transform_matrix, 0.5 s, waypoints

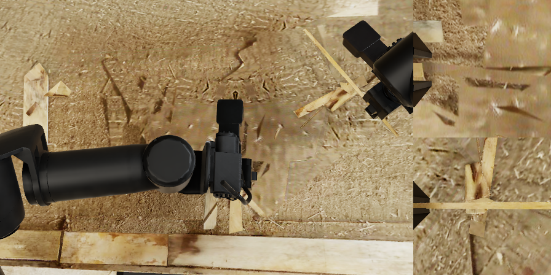R 390 -422 42, 1 1 -100, 59 -81 0, 6. L 246 -137 17, 0 0 -100, -2 -100 0, 29. Camera 137 -194 853, 23 14 -96, 3 -99 -13
right matrix: 0.807 0.590 0.007 0.390 0.590 -0.807 0.010 -0.422 0.011 -0.004 -1.000 0.042; gripper: 0.006
left matrix: 1.000 -0.019 -0.001 0.246 -0.019 -1.000 -0.004 -0.137 -0.001 0.004 -1.000 0.017; gripper: 0.029

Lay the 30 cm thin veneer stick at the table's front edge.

right matrix: 0.851 0.524 0.010 0.357 0.524 -0.852 0.006 -0.320 0.012 0.000 -1.000 0.057; gripper: 0.000
left matrix: 1.000 -0.021 0.000 0.267 -0.021 -1.000 0.002 -0.057 0.000 -0.002 -1.000 0.054; gripper: 0.041
